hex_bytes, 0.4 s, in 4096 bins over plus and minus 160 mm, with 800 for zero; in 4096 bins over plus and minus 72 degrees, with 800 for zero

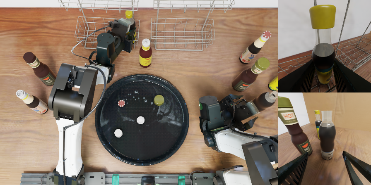R 378 791 223, 88 22 43, 44 0 -90, 84. L -41 787 554, 46 18 87, 88 0 -47, 41. Camera 896, 0 94 34, 100 0 0

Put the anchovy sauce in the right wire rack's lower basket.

8008008008008008001597F87FE7F8800800800FFF
